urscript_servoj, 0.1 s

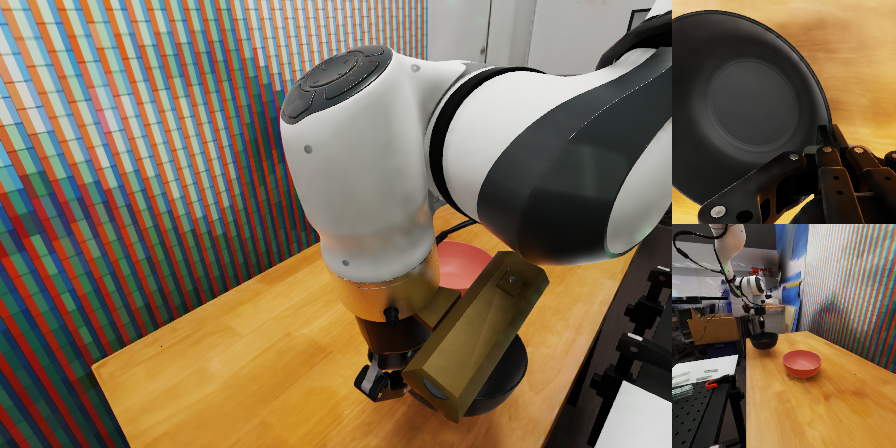R joints 29 33 29 -107 -29 121 71, 355 454 107, 2 -25 -97, -6 96 -26, 5. Camera 177 685 454, 71 -55 -44, -64 -76 -8
servoj([0.5097, 0.5786, 0.4996, -1.8759, -0.5148, 2.1171, 1.2429])
rq_move(241)

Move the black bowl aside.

servoj([0.4980, 0.6437, 0.4622, -1.7621, -0.5336, 2.0899, 1.1473])
rq_move(255)
